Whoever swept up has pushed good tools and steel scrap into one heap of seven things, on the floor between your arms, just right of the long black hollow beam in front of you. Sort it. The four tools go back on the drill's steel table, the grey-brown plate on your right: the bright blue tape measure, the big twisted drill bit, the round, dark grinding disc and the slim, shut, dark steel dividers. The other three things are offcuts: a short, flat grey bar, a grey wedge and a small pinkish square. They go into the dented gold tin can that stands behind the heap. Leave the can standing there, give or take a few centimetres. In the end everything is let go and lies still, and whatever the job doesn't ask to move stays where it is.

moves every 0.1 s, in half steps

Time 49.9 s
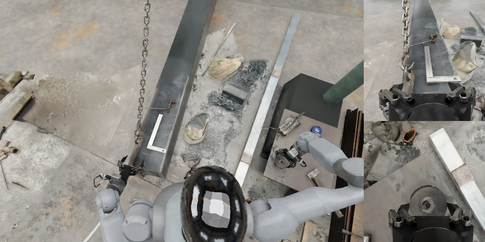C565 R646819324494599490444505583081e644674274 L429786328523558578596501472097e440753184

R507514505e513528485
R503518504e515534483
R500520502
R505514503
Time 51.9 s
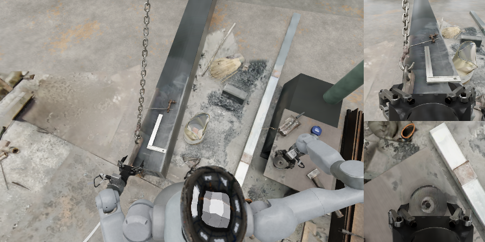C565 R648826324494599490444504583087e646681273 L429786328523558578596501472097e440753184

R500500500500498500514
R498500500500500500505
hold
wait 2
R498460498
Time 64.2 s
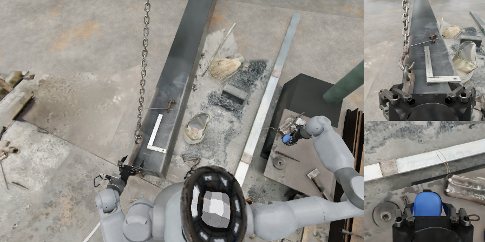C565 R658803355498599512566493574062e651694262 L429786328523558578596501472097e440753184

R558498513503538504490
R560498512501538504490
R560498512501538504490
R562498512503540504490
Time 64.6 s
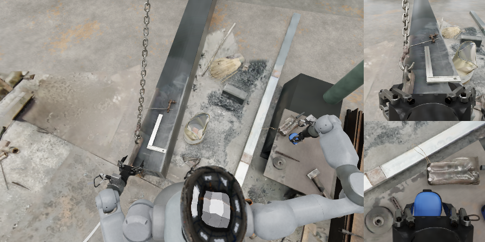C565 R669803357498599513585495553062e650694265 L429786328523558578596501472097e440753184

R560498512503538504490
R557502511503538504490e493494526
R555502511503538504490e489478537
R554512503501538504490
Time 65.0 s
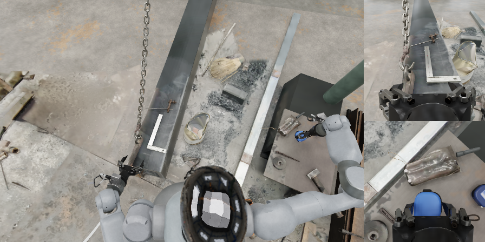C565 R679803360497598517596498527062e649693271 L429786328523558578596501472097e440753184

R553518498498538502490
R551538498498528500490e479492557
R549548498498518498490
R536546495496512499490
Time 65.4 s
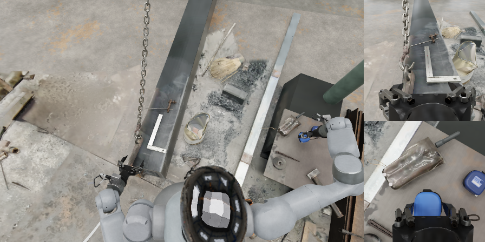C565 R687811360499599517600500508062e645692280 L429786328523558578596501472097e440753184

R521536502
R506530507
R500528502
R502524502e490504522
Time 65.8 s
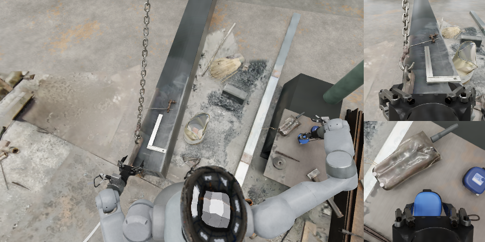C565 R689817361498599517600501506062e643696285 L429786328523558578596501472097e440753184

R502520502e488500523
R507516494
R505514495
R502512498
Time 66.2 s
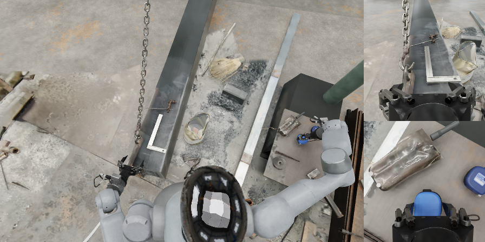C565 R689820361499599516600500506062e642697288 L429786328523558578596501472097e440753184

R500512500
R500512502
R500510500e491500516
R500506500e493496514
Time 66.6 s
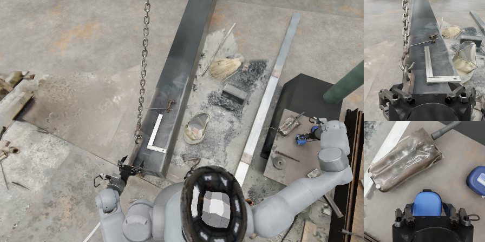C565 R689822361498599517600501506062e641698290 L429786328523558578596501472097e440753184

R505502495
hold
hold
hold
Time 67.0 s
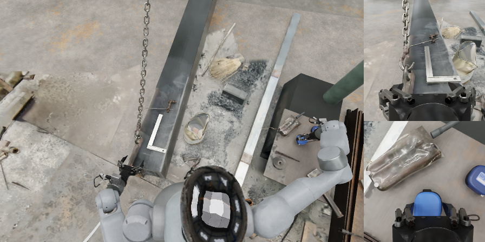C565 R689822361499599516600500506062e640698291 L429786328523558578596501472097e440753184

R500500500500500500517
R500500500500500500517
R500500500500500500515
R500500500500500500505
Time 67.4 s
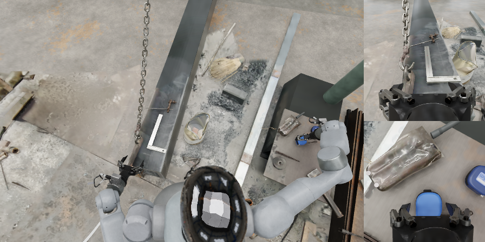C565 R689822361499599517600500506078e641697290 L429786328523558578596501472097e440753184

hold
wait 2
R500468500
R500436500
R481420496502500502493
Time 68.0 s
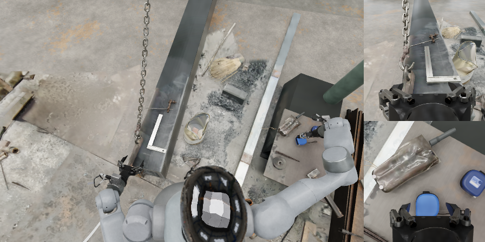C565 R689813362500599517600499507077e642691287 L429786328523558578596501472097e440753184

R461424488500500502493
R440430488498500502484e511428451
R433434489498500502487e496418468
R433440481496498501482
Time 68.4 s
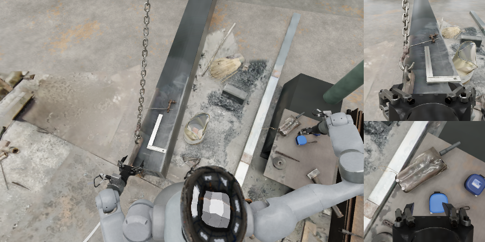C565 R679797362499598519600500506060e643677279 L429786328523558578596501472097e440753184

R436442478496498501488
R462468483496498499492
R489494486e489478506
R500506490
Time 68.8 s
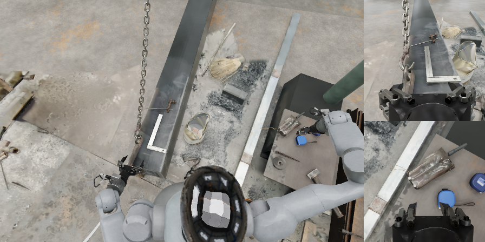C565 R672791360499599517600500507050e640667278 L429786328523558578596501472097e440753184

hold
hold
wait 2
R493504506500496498500e495498507
R477508525496486491500e484494530
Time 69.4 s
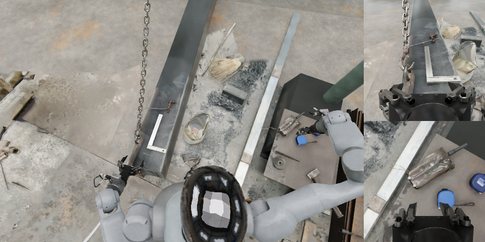C565 R672792360501599516600498509050e639667280 L429786328523558578596501472097e440753184

R446516554494470479500e466488562
R401528585492454471500e443488593
R349552600492440469500e422498618
R290586600490428471500e403516634
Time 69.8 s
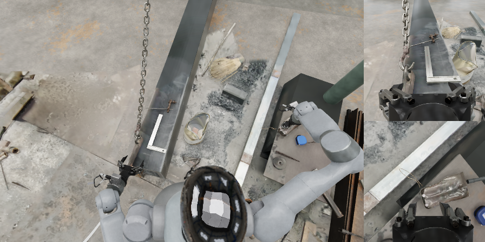C565 R652800377517598514588479541050e628667298 L429786328523558578596501472097e440753184

R228620579491420477500e384540642
R310580540494450491500e423530585
R280596510493446495500e416544578
R208634487497430496500e386576594
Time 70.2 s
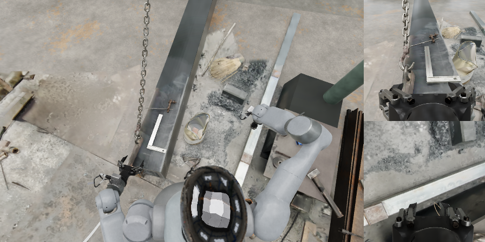C565 R608821386520596519560472575050e610675318 L429786328523558578596501472097e440753184

R248608465493448506500e412558569
R250594432494450511500e411562553
R200606399499442516500e390588553
R254584391491456516500e414568538
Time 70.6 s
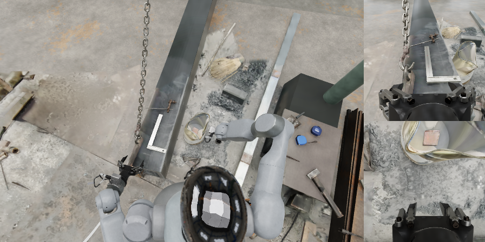C565 R552843370504598520530479593050e589691331 L429786328523558578596501472097e440753184

R285554384493464518500e423560524
R275546378498462521500e418570519
R325536380491472518500e437552513
R379514414495482513500e454534505
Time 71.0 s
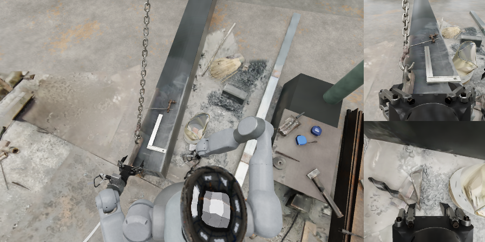C565 R517851350489598517512484598050e576702334 L429786328523558578596501472097e440753184

R416508448500488510500e468526502
R439506451497490507500e478518502
R486500491
hold
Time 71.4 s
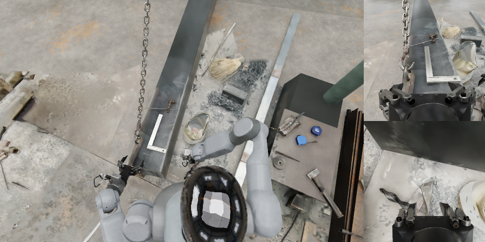C565 R508852343485598515508486599050e573705334 L429786328523558578596501472097e440753184

hold
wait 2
R495528505
R490556510
R490570510
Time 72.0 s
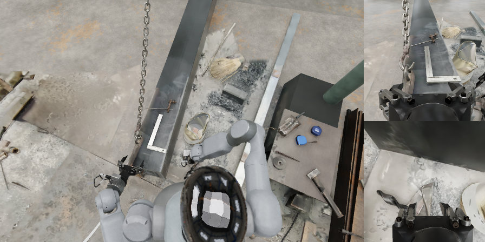C565 R506859344484598515508486599050e570711334 L429786328523558578596501472097e440753184

R489570515e493572487
R491566514e501572485
R492556512
R495542515
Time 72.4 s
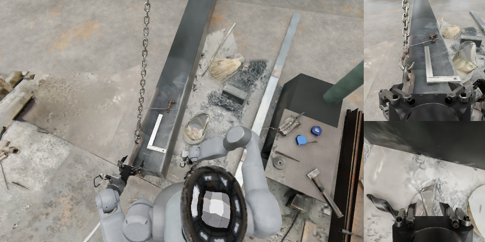C565 R504872346485598516508486599050e569723331 L429786328523558578596501472097e440753184

R492534510
R497528507e506536489
R497524507e512534487
R499518504
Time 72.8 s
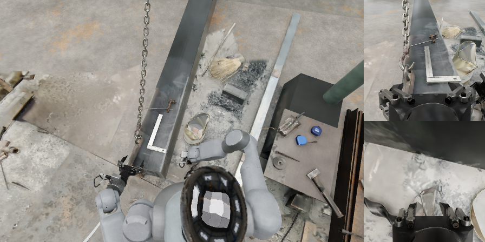C565 R503877347485598516507485599050e568730329 L429786328523558578596501472097e440753184

R499514506
R499512504
R496512501e509520492
R498512500e511522492
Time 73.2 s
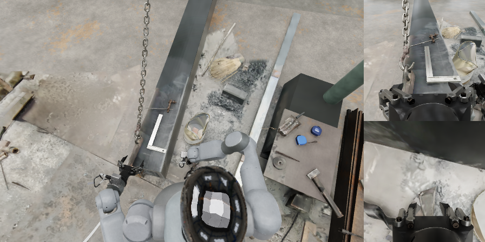C565 R503880348485598516507485599050e568733328 L429786328523558578596501472097e440753184

R500508500
R501506506
R503508504
R500504500
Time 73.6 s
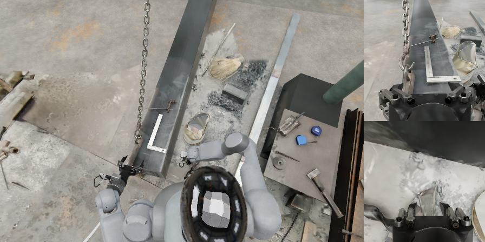C565 R503881348485598516508485599050e568735327 L429786328523558578596501472097e440753184

hold
Re507506496
Re507506496
hold
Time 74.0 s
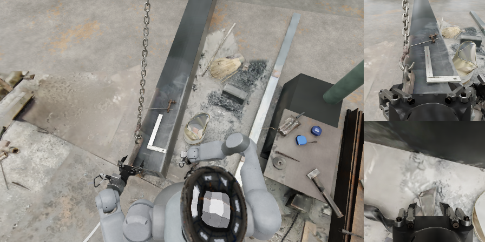C565 R502881348485598516508485599050e569735327 L429786328523558578596501472097e440753184

hold
hold
hold
hold
hold
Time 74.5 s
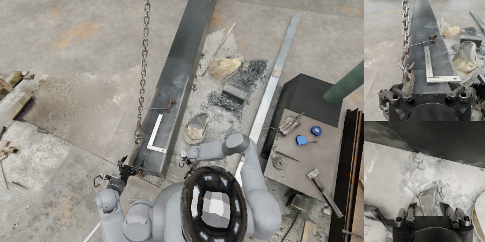C565 R503881348485598516508485599050e569735327 L429786328523558578596501472097e440753184

hold
hold
R500502498500500500460
R500502498500500500460
R500500500500500500462
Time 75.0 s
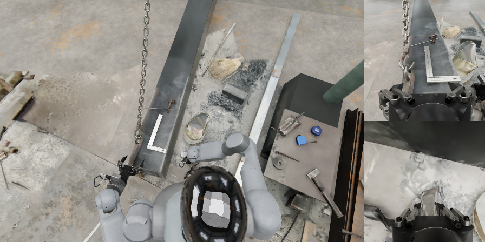C565 R503881348485598516508485599031e569735327 L429786328523558578596501472097e440753184

R500500502500500500470
R500500502500500500470
R500500500500500500470
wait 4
R500462500500498500490
R500422500502494500490
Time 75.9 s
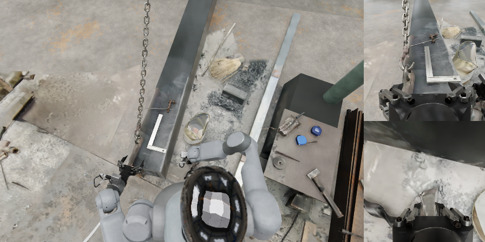C565 R503877348485598515507485599031e570731328 L429786328523558578596501472097e440753184

R498398513505480497490
R502396512505468493490
R511398522506462491490
R516402529508462490490
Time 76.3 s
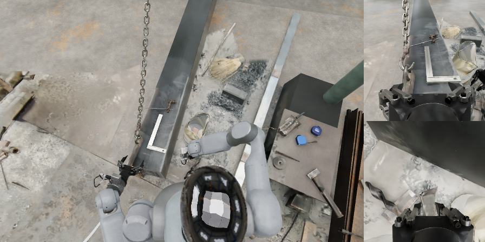C565 R505856353487598517484481597031e572711333 L429786328523558578596501472097e440753184

R517402533508462490490
R517402533506462491490
R518406539506462491490
R520410541506462489490
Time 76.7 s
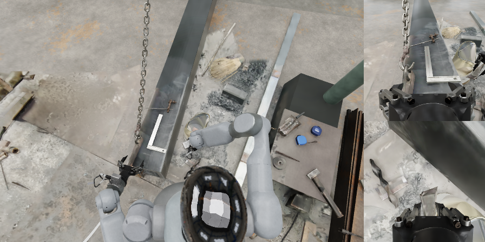C565 R508836360489598517457479588031e571690334 L429786328523558578596501472097e440753184

R523420544506462489490e508426490
R524426546506462491490e520444488
R524436550506466491490
R524440556506466491490
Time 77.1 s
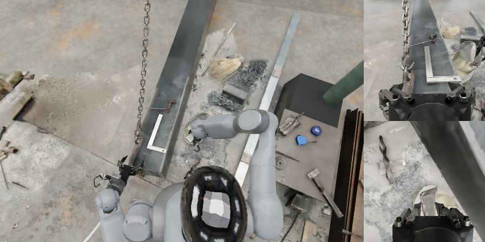C565 R513822370491598518433481571031e572677332 L429786328523558578596501472097e440753184

R528452560506470491490e523478491
R531460563507474493490e536496495
R514478538502488500490
R511484536502490498490
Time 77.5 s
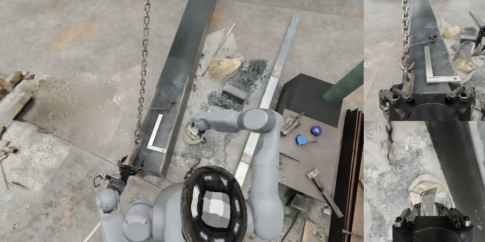C565 R518816379493598519421483559031e576675331 L429786328523558578596501472097e440753184

R512486538501484496490e523516502
R517484545505486495490e531520502
R508490529502494502490
R504494522500494500490
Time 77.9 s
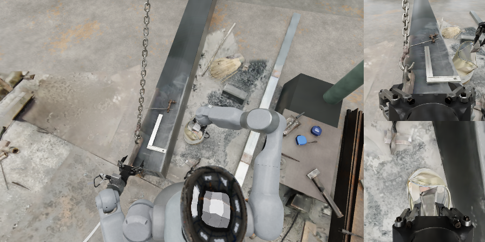C565 R521814385493598520416484552031e579677331 L429786328523558578596501472097e440753184

R506496521502492498490
R509498523502492498490e523524502
R506498517e529530502
R501496514500498502490
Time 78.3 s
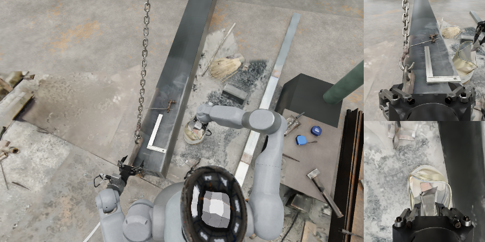C565 R523814388494598519413486547031e582681331 L429786328523558578596501472097e440753184

R499494515
R502498512502496500490
R503498514e518520500
R502498512500496500490e520524500
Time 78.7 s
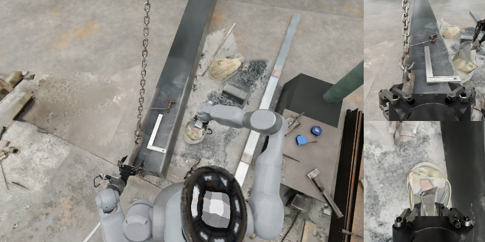C565 R524814390495598520412486545031e583682331 L429786328523558578596501472097e440753184

R497496507
R497496507
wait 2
R498498502
R498498502
hold
R495526503502504500490
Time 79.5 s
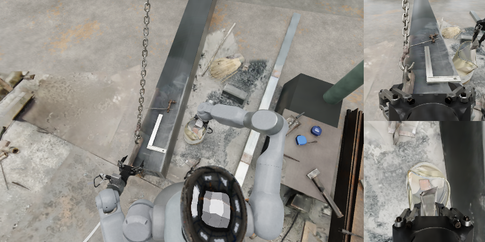C565 R523814391494598520412485545031e584685331 L429786328523558578596501472097e440753184

R491552506504506499490
R490568500502506498490
R493568504502508498490
R493566507504508497490e489568506
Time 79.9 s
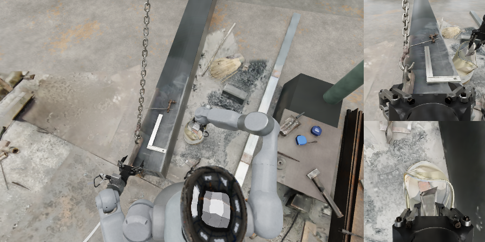C565 R522827392496597523414485549031e580694333 L429786328523558578596501472097e440753184

R495566503502510498490e491572504
R490566500500512500490
R491562506502512500490
R490560500502512500490
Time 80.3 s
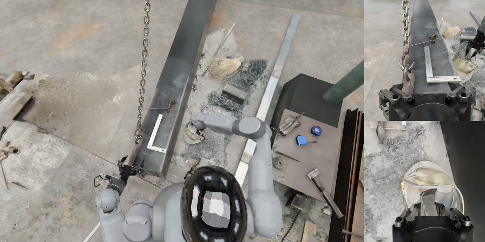C565 R521840393499597524418486556031e577707333 L429786328523558578596501472097e440753184

R493552497500512498490
R494540499500508498490e494552493
R496532501500508500490e502550491
R495528497498510502490
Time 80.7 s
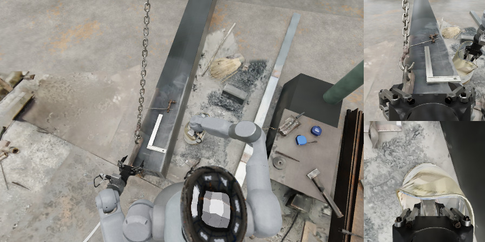C565 R520849392501597523422486561031e575716332 L429786328523558578596501472097e440753184

R500520500500506500490
R498516498500504500490
R496514499e503526493
R496512499500504500490e505528493
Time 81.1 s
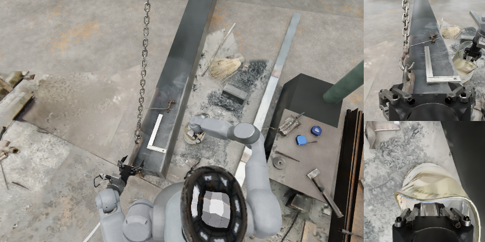C565 R520852392502597523423487563031e574721331 L429786328523558578596501472097e440753184

R497512496498506500490
R500510500
R498506500
R495506497
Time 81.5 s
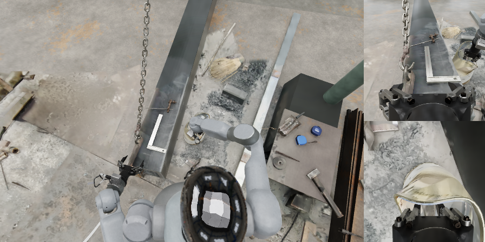C565 R520854392503597523425487565031e574723331 L429786328523558578596501472097e440753184

R495506497e509520492
R497504496500500500518e511520492
R497502496498502502518
R498500500500502502516
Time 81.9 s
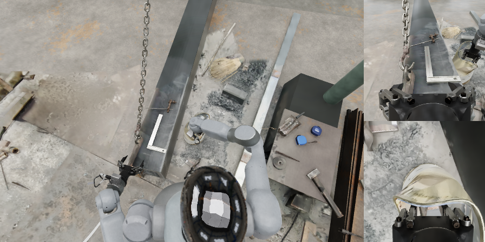C565 R520854392502597523425486565046e575726330 L429786328523558578596501472097e440753184

R500502498500500500505
R501502496
R499502496
R499502496
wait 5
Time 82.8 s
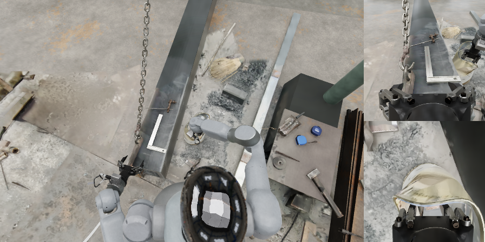C565 R520854392502597523425487565048e576724330 L429786328523558578596501472097e440753184

R501458504502490500500
R504416507502480502500
R509384513502480502500
R513382504500482502500
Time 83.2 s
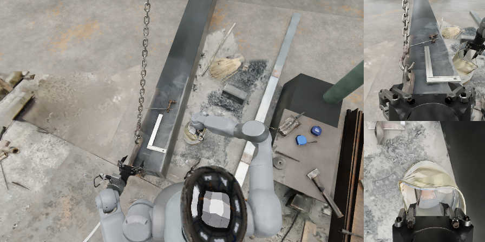C565 R521838392499597524418486555048e583714331 L429786328523558578596501472097e440753184

R505386493498484502500
R508390488498488502500
R499432464495494503500
R494472442493500504500
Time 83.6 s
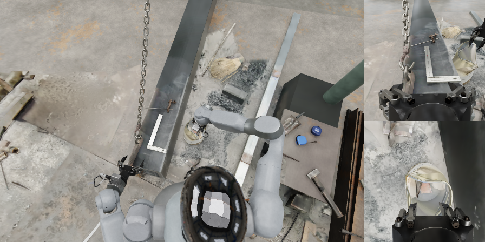C565 R521821387497598521414486549048e591702331 L429786328523558578596501472097e440753184

R492506428491504504500
R490516433493504504500
R491524435492504502500
R489530433492504502500
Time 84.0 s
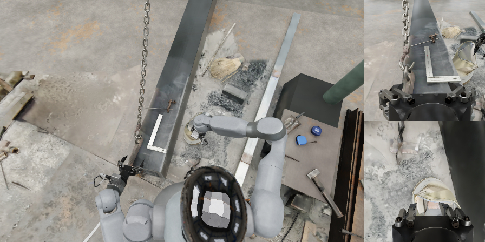C565 R519825374496599516416488553048e594703330 L429786328523558578596501472097e440753184

R491534436492504502500
R493536434492504502500
R494538438492506502500
R492540438490506502500
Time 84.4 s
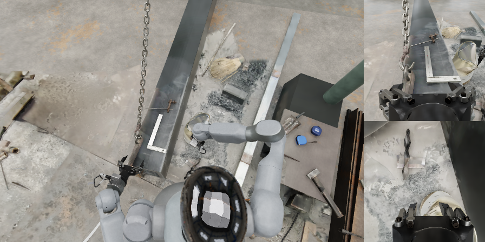C565 R517832360495599510418490556048e594708329 L429786328523558578596501472097e440753184

R492542442490506500500
R491544445492506500500
R489546445492504502500
R491548445490504502500
